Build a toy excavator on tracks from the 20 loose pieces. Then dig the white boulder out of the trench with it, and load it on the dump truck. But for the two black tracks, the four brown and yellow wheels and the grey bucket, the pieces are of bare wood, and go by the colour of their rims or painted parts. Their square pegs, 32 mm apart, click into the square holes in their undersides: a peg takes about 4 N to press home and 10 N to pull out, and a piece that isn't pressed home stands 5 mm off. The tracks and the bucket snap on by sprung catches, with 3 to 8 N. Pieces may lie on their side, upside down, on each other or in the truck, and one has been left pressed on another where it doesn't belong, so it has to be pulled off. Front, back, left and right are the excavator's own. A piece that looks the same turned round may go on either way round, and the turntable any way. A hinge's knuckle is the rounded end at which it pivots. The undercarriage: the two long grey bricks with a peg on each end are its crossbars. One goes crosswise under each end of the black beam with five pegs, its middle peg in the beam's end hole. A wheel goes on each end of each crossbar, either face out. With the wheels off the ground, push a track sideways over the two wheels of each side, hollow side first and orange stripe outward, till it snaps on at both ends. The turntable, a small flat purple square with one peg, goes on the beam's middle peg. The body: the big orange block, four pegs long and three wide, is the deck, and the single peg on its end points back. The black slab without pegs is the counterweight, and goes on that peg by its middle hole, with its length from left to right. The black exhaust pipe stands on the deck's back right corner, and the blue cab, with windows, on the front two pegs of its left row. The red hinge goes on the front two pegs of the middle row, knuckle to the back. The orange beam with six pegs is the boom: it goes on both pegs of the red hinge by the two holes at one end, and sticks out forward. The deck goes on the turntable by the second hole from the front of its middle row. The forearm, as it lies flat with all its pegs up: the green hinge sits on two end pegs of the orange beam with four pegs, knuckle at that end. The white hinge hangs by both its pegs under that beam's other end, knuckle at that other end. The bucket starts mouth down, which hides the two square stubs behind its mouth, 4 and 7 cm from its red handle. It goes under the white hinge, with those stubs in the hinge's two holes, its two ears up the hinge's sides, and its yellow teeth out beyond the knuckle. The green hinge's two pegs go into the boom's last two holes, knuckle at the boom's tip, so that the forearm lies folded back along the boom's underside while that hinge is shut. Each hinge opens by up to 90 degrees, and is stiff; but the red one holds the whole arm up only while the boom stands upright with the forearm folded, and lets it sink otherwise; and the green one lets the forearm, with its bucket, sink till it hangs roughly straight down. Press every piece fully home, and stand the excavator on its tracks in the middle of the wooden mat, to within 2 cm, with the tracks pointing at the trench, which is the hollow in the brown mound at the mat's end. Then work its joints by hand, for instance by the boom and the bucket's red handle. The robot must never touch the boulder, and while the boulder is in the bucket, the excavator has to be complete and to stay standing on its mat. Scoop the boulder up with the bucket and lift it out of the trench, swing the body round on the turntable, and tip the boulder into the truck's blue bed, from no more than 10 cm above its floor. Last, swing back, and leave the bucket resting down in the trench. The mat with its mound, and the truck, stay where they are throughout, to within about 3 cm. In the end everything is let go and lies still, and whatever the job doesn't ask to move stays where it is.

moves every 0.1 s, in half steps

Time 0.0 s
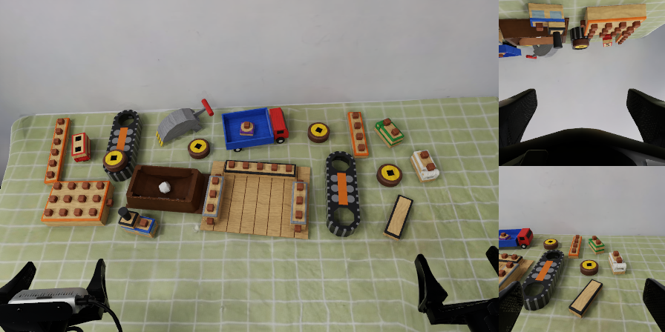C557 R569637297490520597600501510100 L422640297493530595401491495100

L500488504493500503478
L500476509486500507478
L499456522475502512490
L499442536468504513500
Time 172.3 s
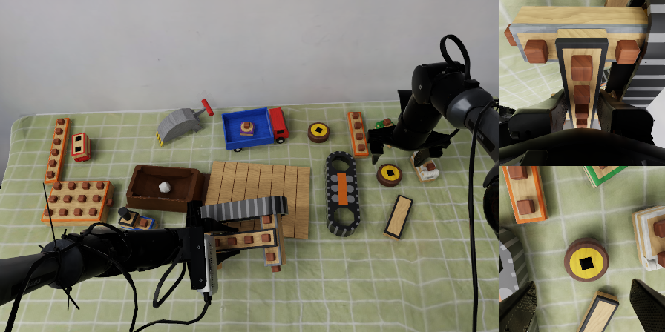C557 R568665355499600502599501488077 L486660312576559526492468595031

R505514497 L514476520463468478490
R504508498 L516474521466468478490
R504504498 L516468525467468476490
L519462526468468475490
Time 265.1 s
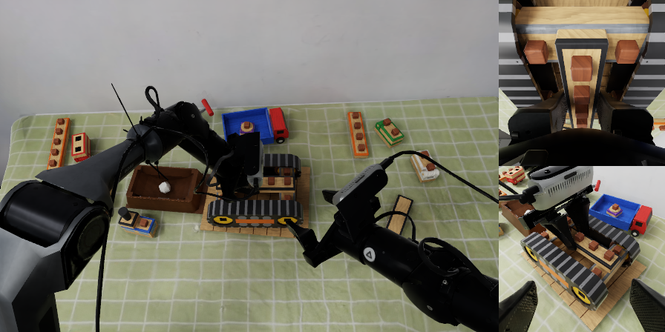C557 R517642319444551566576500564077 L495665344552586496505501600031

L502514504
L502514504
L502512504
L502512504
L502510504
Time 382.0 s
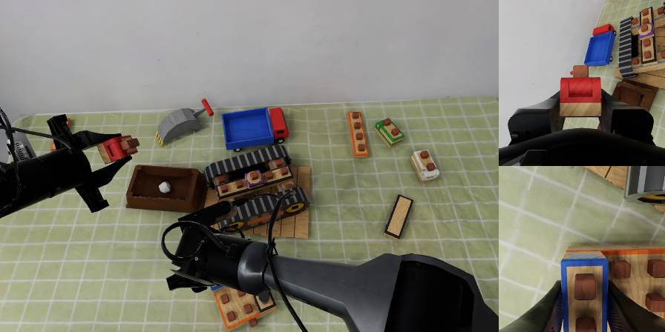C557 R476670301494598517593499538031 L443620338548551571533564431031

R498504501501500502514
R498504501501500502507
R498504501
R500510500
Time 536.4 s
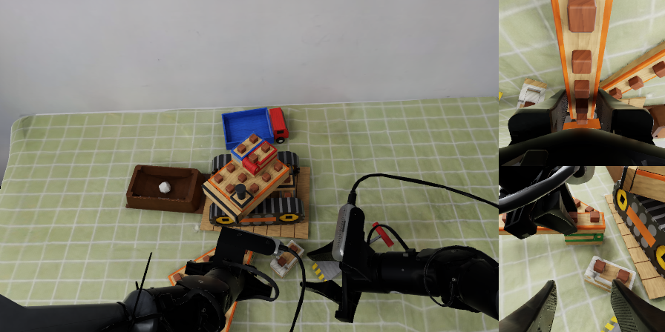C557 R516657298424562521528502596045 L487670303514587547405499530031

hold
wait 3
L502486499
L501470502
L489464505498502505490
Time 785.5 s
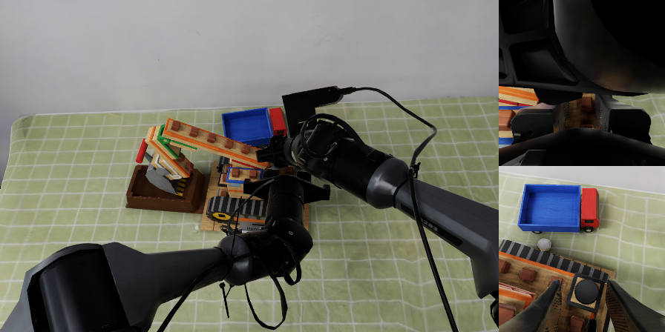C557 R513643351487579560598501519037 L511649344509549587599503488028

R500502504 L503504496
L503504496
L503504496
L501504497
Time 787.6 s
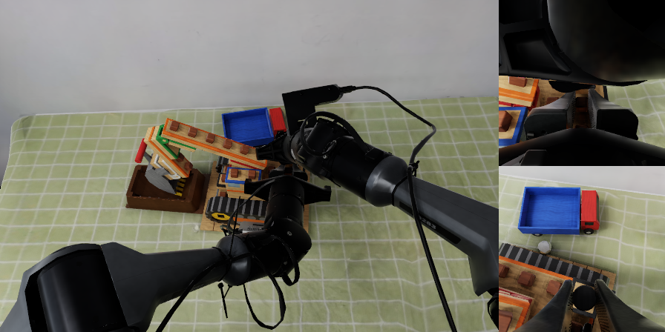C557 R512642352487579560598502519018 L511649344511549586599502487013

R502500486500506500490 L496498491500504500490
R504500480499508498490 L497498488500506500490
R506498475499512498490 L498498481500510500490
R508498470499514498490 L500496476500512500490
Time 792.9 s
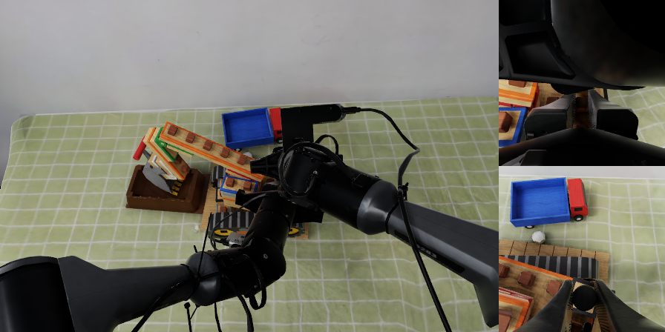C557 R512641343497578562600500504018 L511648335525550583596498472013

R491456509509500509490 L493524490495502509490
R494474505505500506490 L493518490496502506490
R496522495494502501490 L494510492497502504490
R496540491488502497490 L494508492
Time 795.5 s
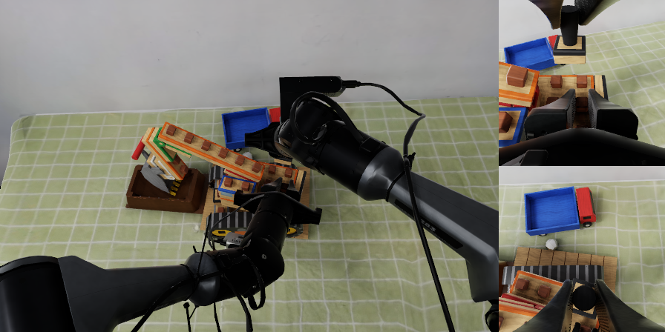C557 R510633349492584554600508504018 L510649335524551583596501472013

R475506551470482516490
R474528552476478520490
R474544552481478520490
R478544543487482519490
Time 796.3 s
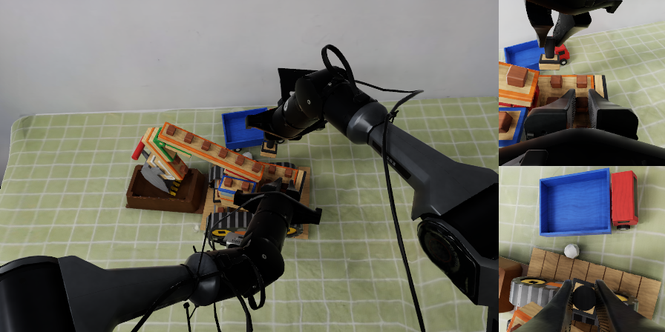C557 R504650364467588534594529515018 L510649335524551583596501472013

R497554550506498517490
R501548544507500514490
R502538532504500509490
R499532521503500505490
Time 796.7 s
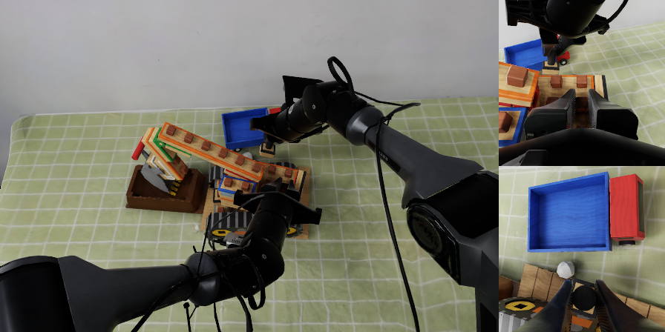C557 R504660370462585535592535515018 L509649335524551583596501472013

R497528512
R496524511
R497520508
R499514507
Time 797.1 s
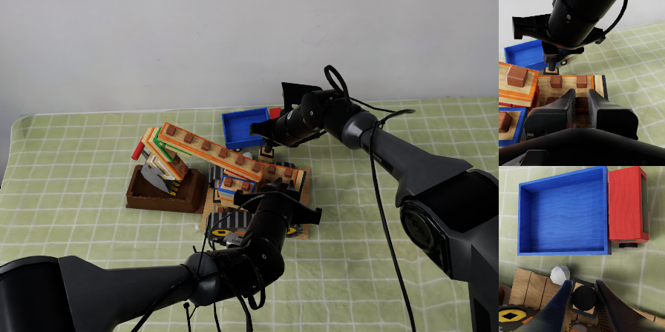C557 R503665371461585535592536515018 L509649335524551583596501472013

R498512505
R498510505
R497512504
R495512504
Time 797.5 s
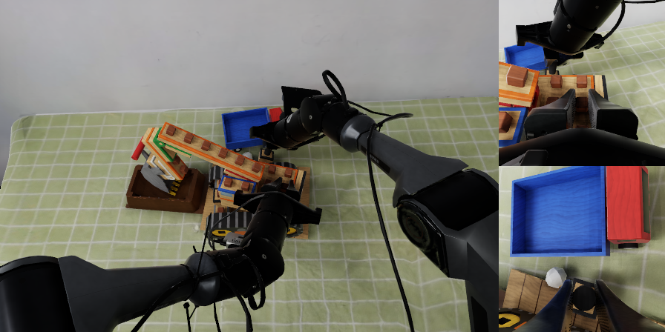C557 R503667371461585536592536515018 L509649335524551583596501472013

R495508503
R496502502
R496498502
R497494504
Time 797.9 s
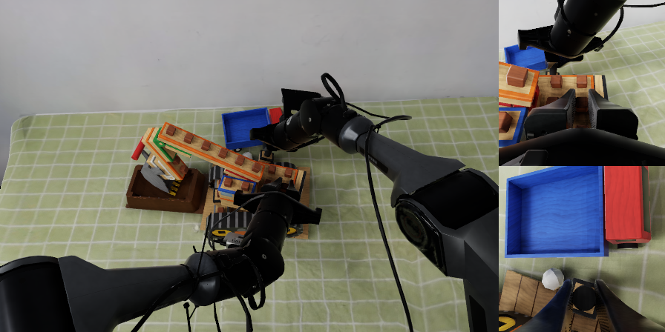C557 R503669371461585536592536515018 L509649335524551583596501472013

R499494503
R498494501
R496494502
R496494502
R499494503
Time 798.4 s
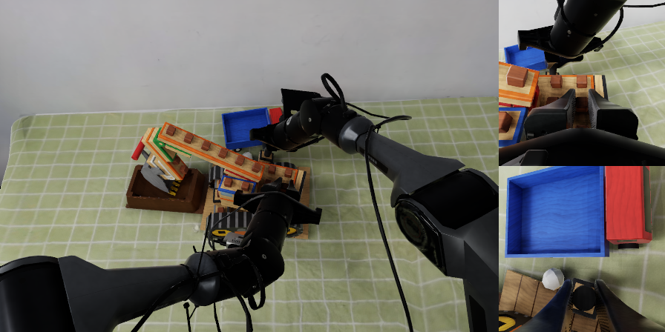C557 R503669371461585536592536515018 L509649335524551583596501472013

R499494503
R499496503
R499496503
R499496503
R498496501
R498496501
R501496502
R501496502
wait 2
R494500501498498501490
R488502503496498502490
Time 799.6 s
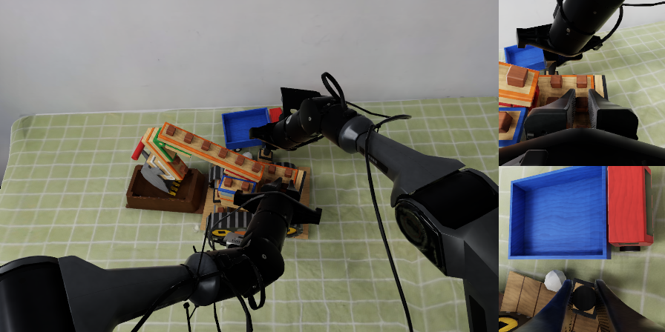C557 R502668372460584537592537516018 L509649335524551583596501472013

R483506501
R482518495493498499490
R484522490492498497490
R482520491492500497490
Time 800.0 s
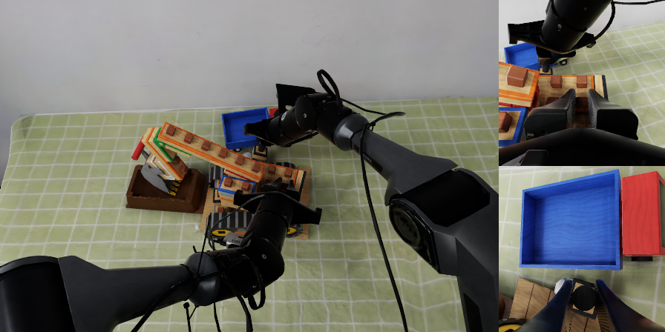C557 R499667374459583537591538516018 L509649335524551583596501472013

R482518491492500497490
R483516492494500496490
R483516492494498496490
R483516492494498496490
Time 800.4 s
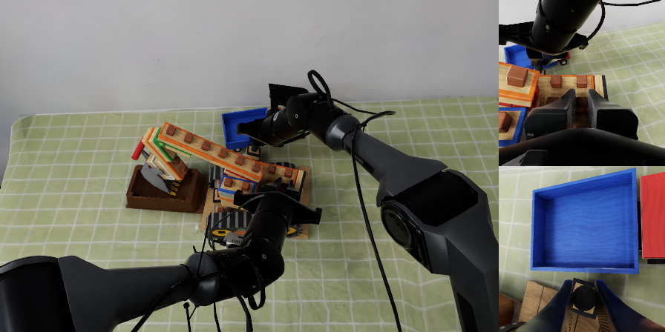C557 R496667374458583537591539516018 L509649335524551583596501472013

R481516493494500496490
R481516493494500496490
R489518492493500494490
R491520491493498494490
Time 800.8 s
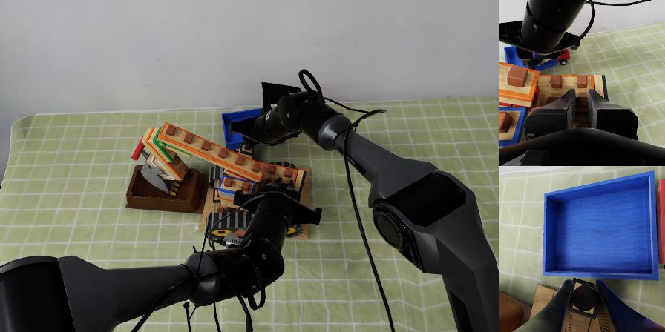C557 R492667375458583537591539516018 L509649335524551583596501472013

R491520491493498494490
R491520491493498494490
R490522489493500494490
R489522490493500494490
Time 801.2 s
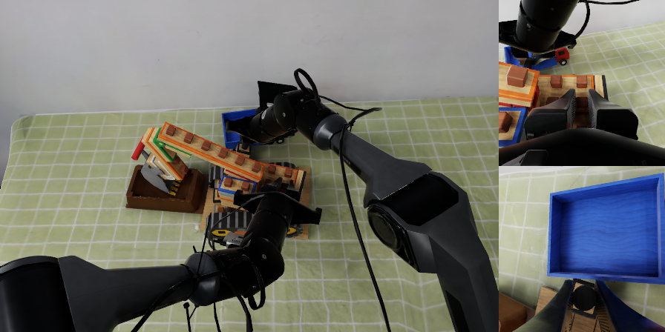C557 R490666375458583537591539516018 L509649335524551583596501472013

R490522487493500494490
R494522487493498494490
R499524487493498494490
R503526488493498494490
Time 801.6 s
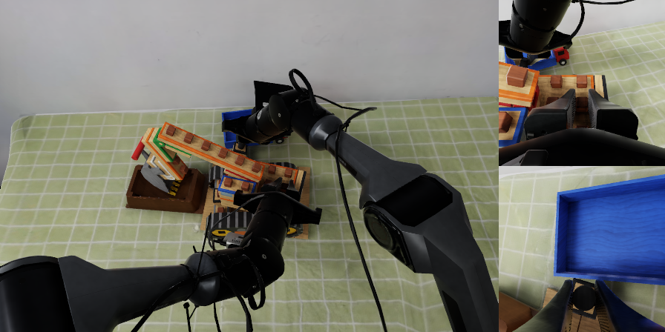C557 R489666375458583537591539516018 L509649335524551583596501472013

R503526488493500494490
R503526488493500494490
R505524487493500494490
R503524488493498494490
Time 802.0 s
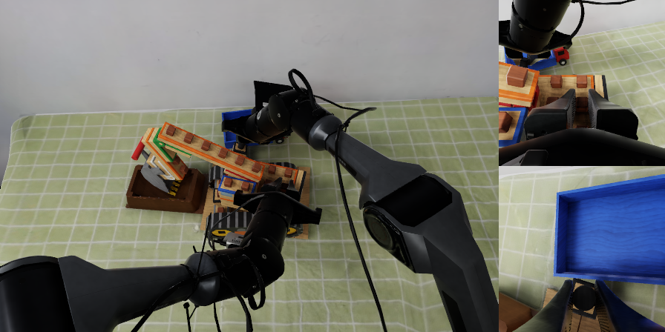C557 R489666375458583537591539515018 L509649335524551583596501472013

R504522489494498496490
R504522489496498495490
R503520492496498495490
R503518492
R503518492
R503518492
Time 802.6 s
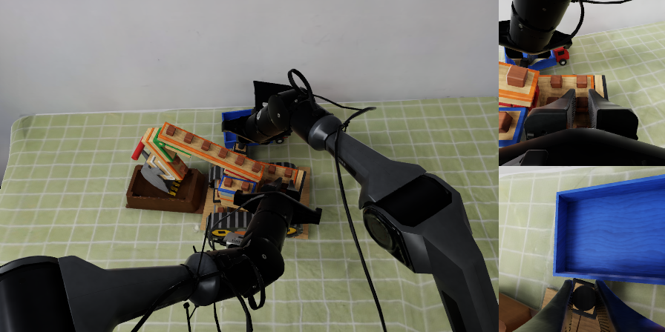C557 R489666375458583537591539516018 L509649335524551583596501472013

R503516492
R500510491
R500504491494498496490
R500494491
R500484491
R501478488
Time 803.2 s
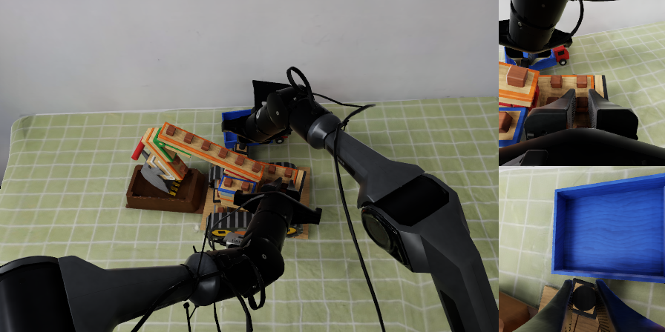C557 R489666375460585535592537516018 L509649335524551583596501472013

R502472490
R510472489
R518470487
R525472488
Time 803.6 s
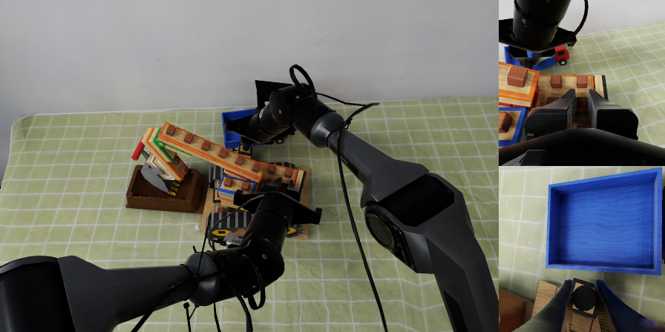C557 R492666373462586533592535515018 L509649335524551583596501472013

R523476493
R519474498503502505490
R514472502505502506490
R507470506506502508490
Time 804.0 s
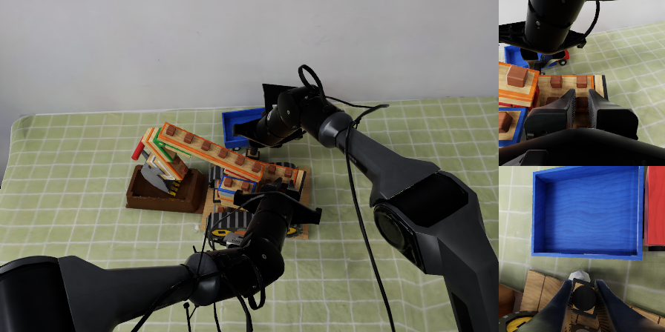C557 R495667371462587531593535515018 L509649335524551583596501472013

R508472507508502507490
R512474507507502506490
R515476508507502506490
R511474508505502506490
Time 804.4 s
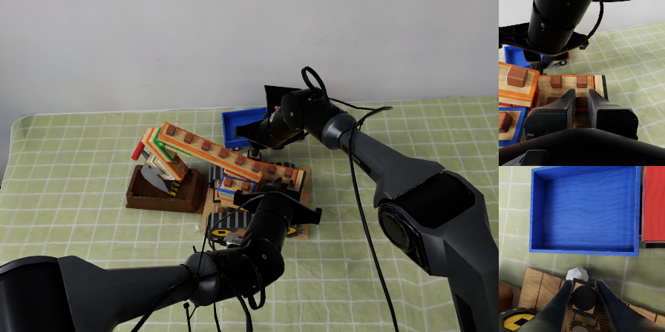C557 R496667370462587531592535516018 L509649335524551583596501472013

R507474510505502506490
R505474511507502506490
R505474511506502504490
R505474511506502504490
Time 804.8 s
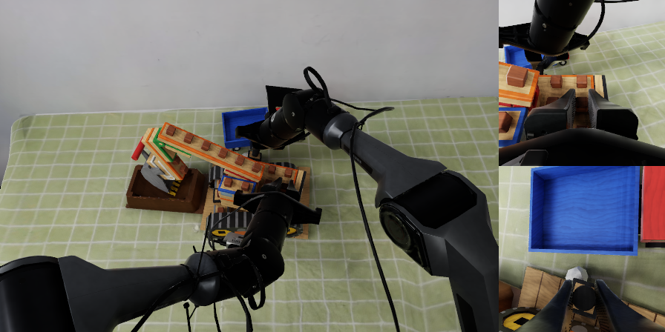C557 R496667370461587531592536516018 L509649335524551583596501472013

R505474511506502504490
R505474511506502504490
R503476512506502504490
R499474512506502504490
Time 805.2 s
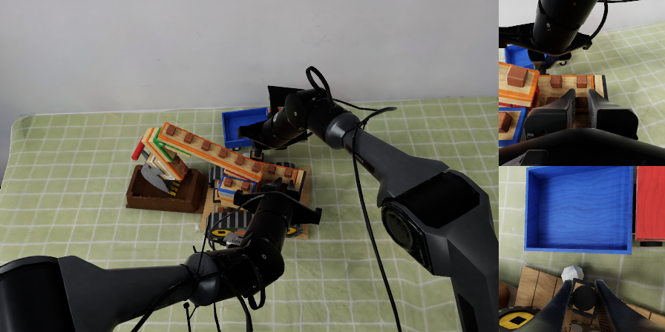C557 R498667370462587531592535515018 L509649335524551583596501472013

R496476511506502504490
R495482509504502505490
R494486507
R496490506
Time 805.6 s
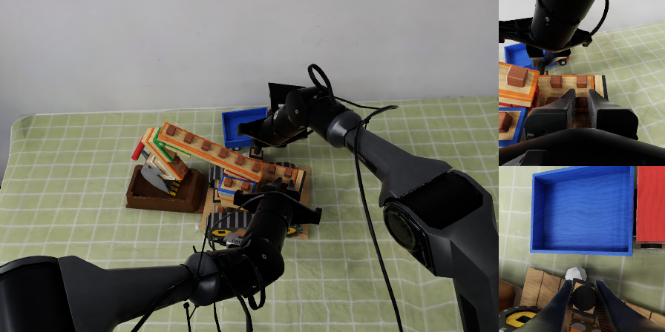C557 R497665371461586532592536515018 L509649335524551583596501472013

R498492505
R498494505
R499498503
hold
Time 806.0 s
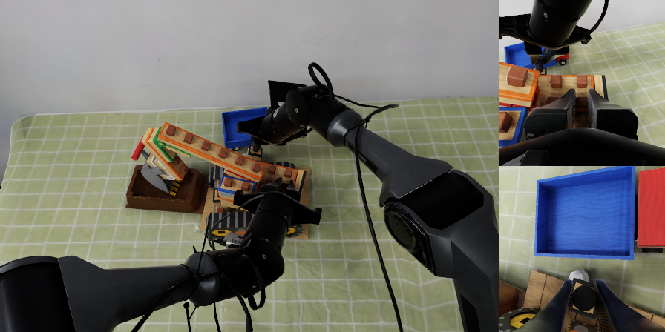C557 R497664372460585533592537516018 L509649335524551583596501472013

hold
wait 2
R503500496503490496490
R505500496507478492490
R514506496510470489490
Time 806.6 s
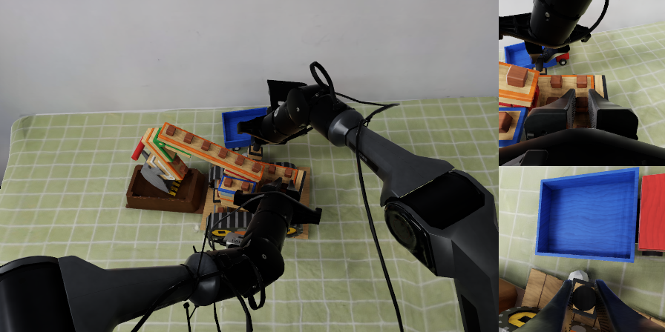C557 R497663372459585533591535522018 L509649335524551583596501472013

R523514493512466488490
R523528493510472489490
R520536495507476490490
R507536497504486494490
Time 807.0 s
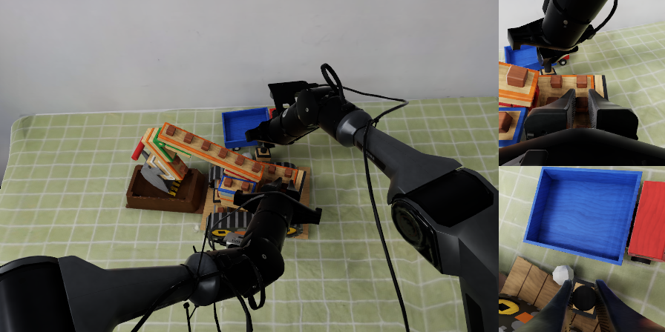C557 R501666372458585532588529537018 L509649335524551583596501472013

R501534497501492497490
R494536496
R489538494
R486532493496496495490
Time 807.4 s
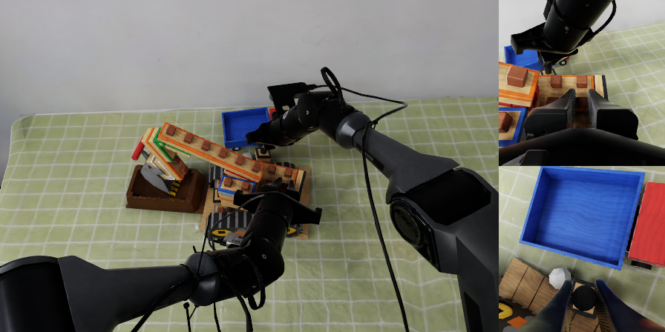C557 R500668372458585533588529538018 L509649335524551583596501472013

R481526493496496497490
R480518496
R478516495
R484518494
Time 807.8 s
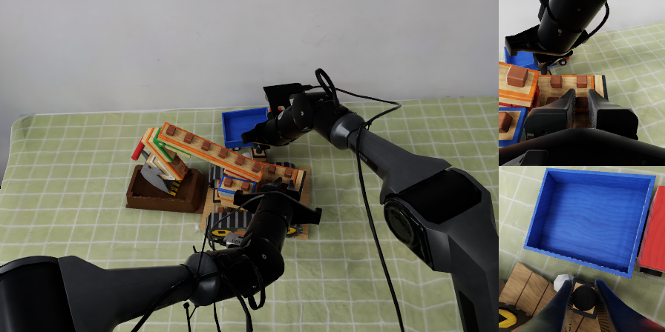C557 R497668373457584533588530538018 L509649335524551583596501472013

R485520492496498495490
R484520490495496494490
R484522490495496494490
R485522487495496494490
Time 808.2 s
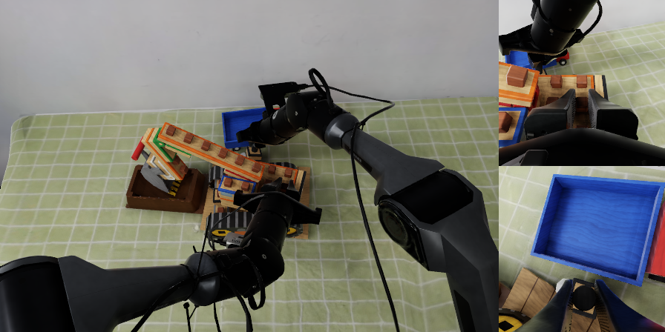C557 R495668374457584534588530538018 L509649335524551583596501472013

R491522486495496494490
R496524486493496494490
R498524486493496494490
R498524486493496494490
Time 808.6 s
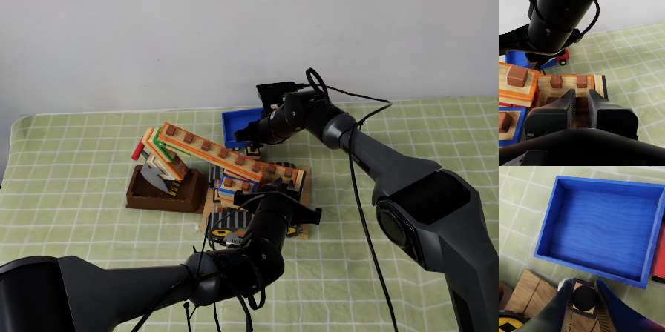C557 R494668374457584534588530538018 L509649335524551583596501472013

R498524486493496494490
R499524487493496494490
R499522487496496495490
R499522487496498495490
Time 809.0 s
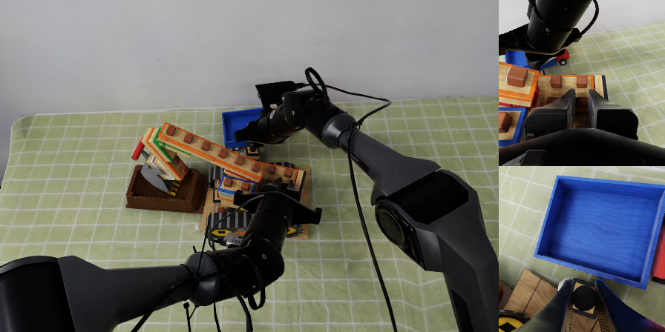C557 R494668374457584534588529538018 L509649335524551583596501472013

R499522487496498495490
R499520487
R499520487
R499520487
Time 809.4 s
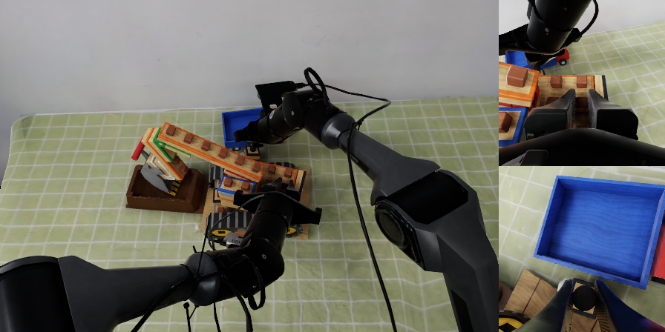C557 R494668374458584534588529538018 L509649335524551583596501472013

R500516487495498498490
R502514486494496496490
R502508486494496496490
R500500487495496498490
R505496487495498498490
R507492488
R516492486
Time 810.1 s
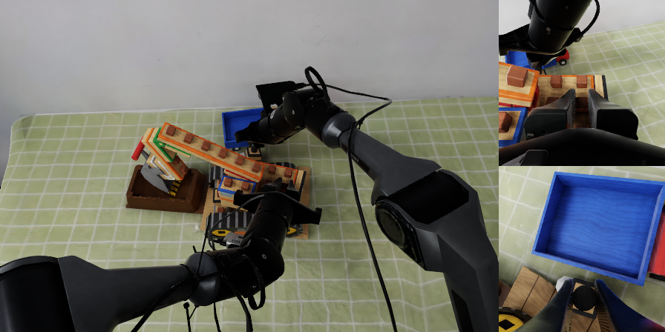C557 R495668374459585533588528538018 L509649335524551583596501472013

R525494486
R530498488
R529496495
R519482507506500504490
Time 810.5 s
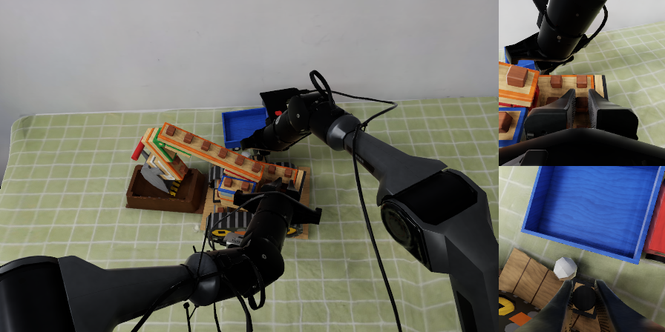C557 R498670370460587528588528540018 L509649335524551583596501472013

R518490509506502504490
R514496511506502504490
R514498511504504503490
R514504511
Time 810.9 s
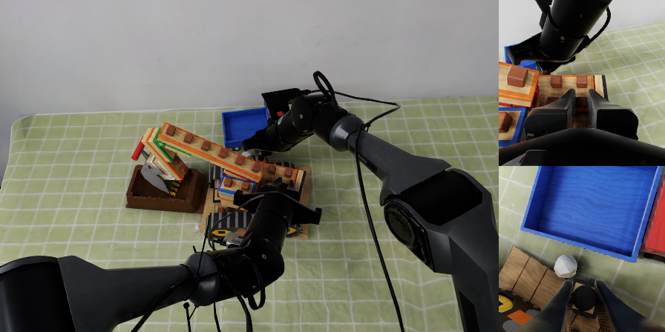C557 R498670370459586529587528540018 L509649335524551583596501472013

R514508511
R514508511
R513510509
R512514507
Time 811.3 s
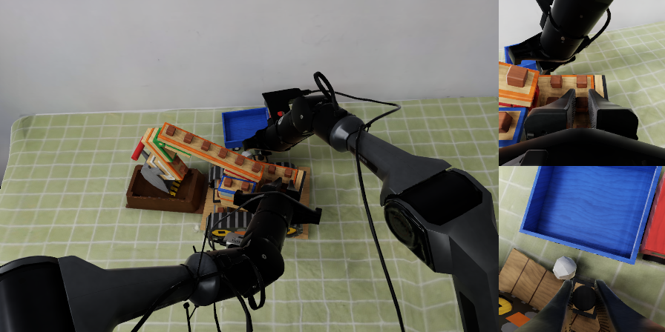C557 R498670370459586530587528540018 L509649335524551583596501472013

R512514507
R512514507
R513514505
R513514505
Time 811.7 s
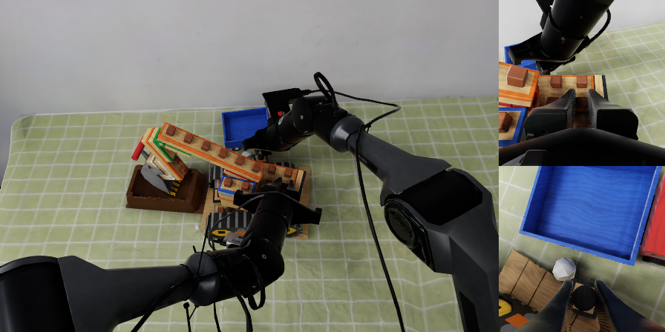C557 R498670370458586530587528540018 L509649335524551583596501472013

R513514505
R513514505
R513514505
R513514505
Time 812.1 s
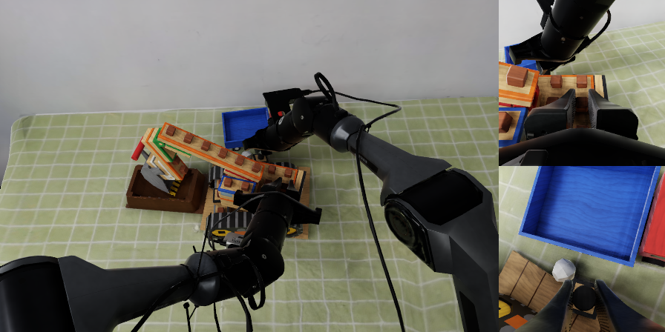C557 R498671371458585531587528540018 L509649335524551583596501472013

R512512503
R512512503
R512512503
R514512507
R516510510
R516510515
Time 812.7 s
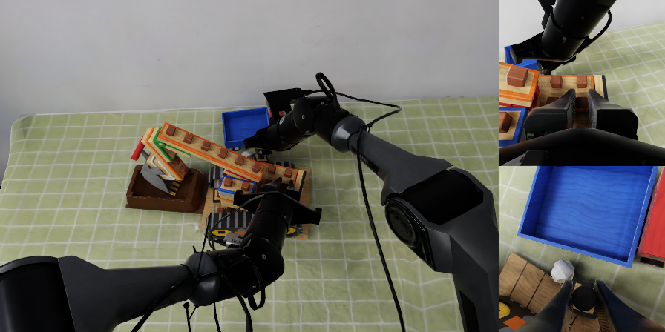C557 R499671371458585531587529539018 L509649335524551583596501472013

R515510517
R510510517
R508510516
R503510512
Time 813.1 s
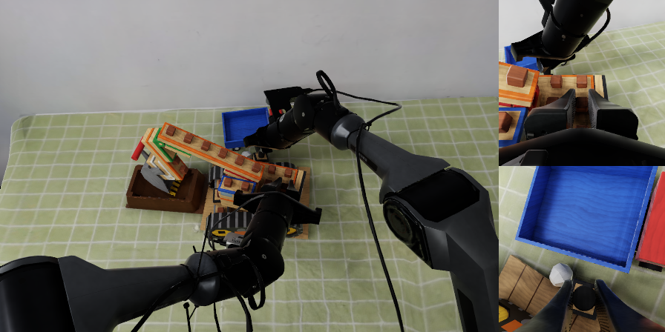C557 R499671372458585530587529539018 L509649335524551583596501472013

R498510510
R493510510
R488510508
R491510504
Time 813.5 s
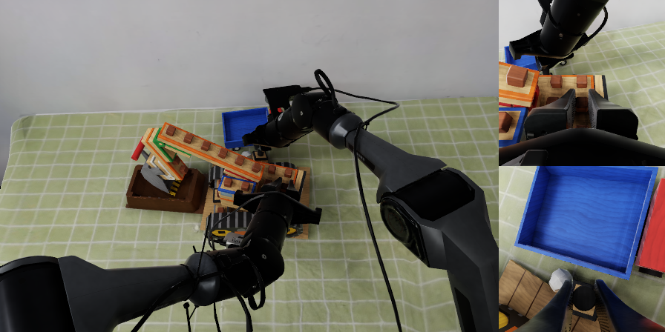C557 R498671374458585531588529539018 L509649335524551583596501472013

R490510502
R485510500
R487510500
R488510499
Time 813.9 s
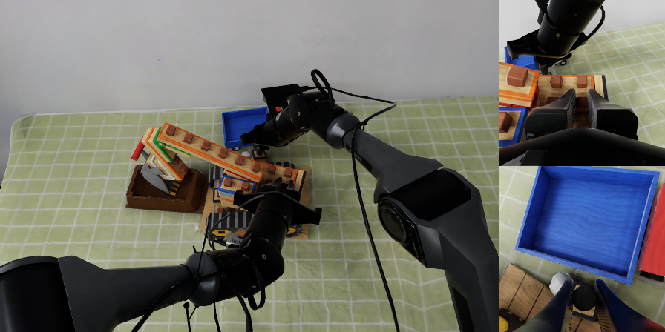C557 R498671374459585532588528538018 L509649335524551583596501472013

R490510498
R489510496
R491510495
R491510495
R491510495
R491510495
R492508497
R489508496
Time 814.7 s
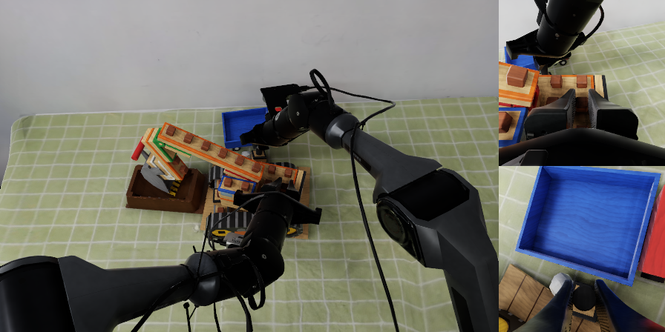C557 R497671374459585532588528539018 L509649335524551583596501472013

R487508495
R482506495
R480506494
R474506492
